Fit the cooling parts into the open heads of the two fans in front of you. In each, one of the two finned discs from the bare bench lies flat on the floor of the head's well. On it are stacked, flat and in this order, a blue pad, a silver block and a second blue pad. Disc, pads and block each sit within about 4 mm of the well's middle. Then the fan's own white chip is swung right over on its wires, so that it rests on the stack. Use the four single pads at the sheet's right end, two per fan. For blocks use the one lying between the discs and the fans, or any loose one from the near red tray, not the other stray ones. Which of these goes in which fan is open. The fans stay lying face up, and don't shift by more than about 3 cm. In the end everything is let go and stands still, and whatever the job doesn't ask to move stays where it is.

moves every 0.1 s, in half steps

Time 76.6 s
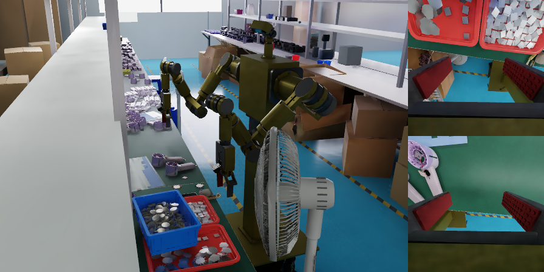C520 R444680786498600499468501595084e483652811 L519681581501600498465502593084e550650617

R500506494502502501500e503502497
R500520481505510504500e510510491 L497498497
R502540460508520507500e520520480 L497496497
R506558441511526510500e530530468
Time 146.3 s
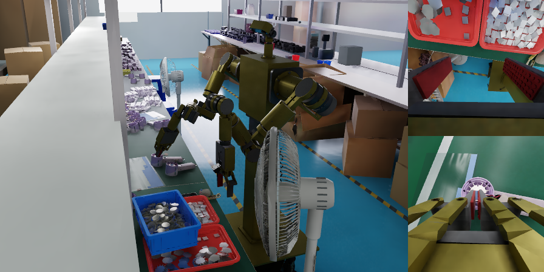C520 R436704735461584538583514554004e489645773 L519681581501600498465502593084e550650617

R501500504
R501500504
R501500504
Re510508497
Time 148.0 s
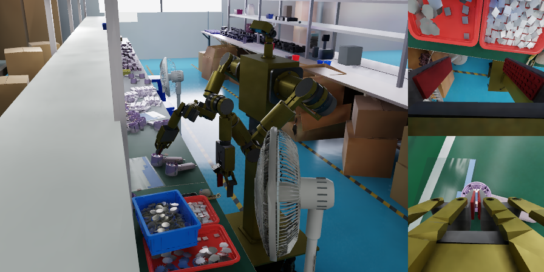C520 R436701738461584539583514554004e489645774 L519681581501600498465502593084e550650617

R510474489494496492525
R516474480492490482525
R515476476490488481517
R515478476488488481500
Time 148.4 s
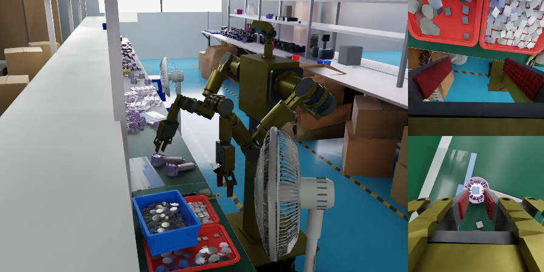C520 R439697734468589532581508558028e488643773 L519681581501600498465502593084e550650617

R509488486491494488500
R501496496
hold
hold
R502508494498496495500e497498503
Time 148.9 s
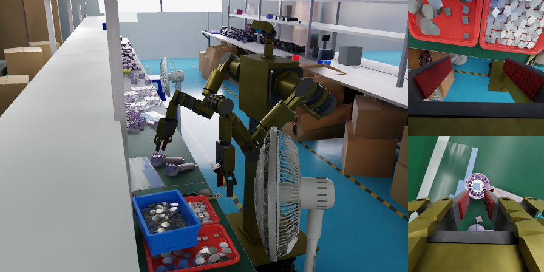C520 R440695732472592527579506560028e486642774 L519681581501600498465502593084e550650617

R509530480491486484500e488498517
R522550463484476473500e478496531
R531554456478474467500e471494540
R536542453474476467500e472494543
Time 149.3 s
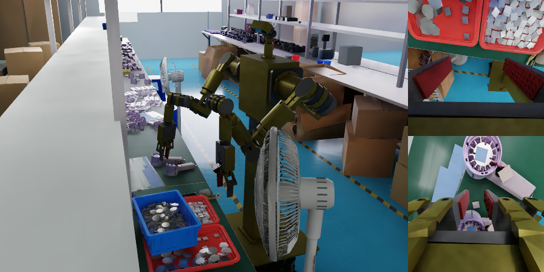C520 R445704724486598513570500572028e483642779 L519681581501600498465502593084e550650617

R533528461474480472500e475496540
R521514476483488481500e484496526
R505504491494496494500e495498509
hold
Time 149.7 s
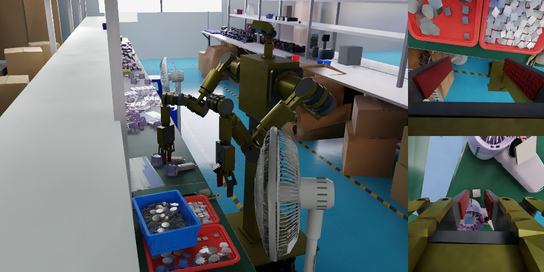C520 R450708719500600500562500578028e479641784 L519681581501600498465502593084e550650617

hold
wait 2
R500508500
R500518500
R502516501
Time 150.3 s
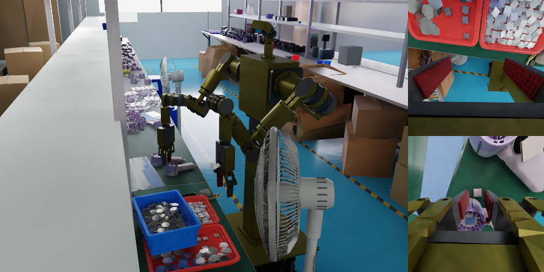C520 R450709718500600499562501578028e480642785 L519681581501600498465502593084e550650617

R502514501
R500516500
R500516500
R502514501
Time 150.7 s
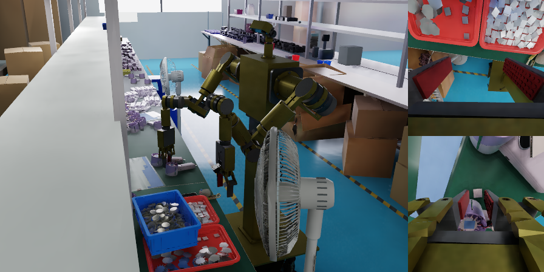C520 R450712718500600499562501578028e480643785 L519681581501600498465502593084e550650617

R502512501
R500510500e496498505
R500510500e496498505
R499510502
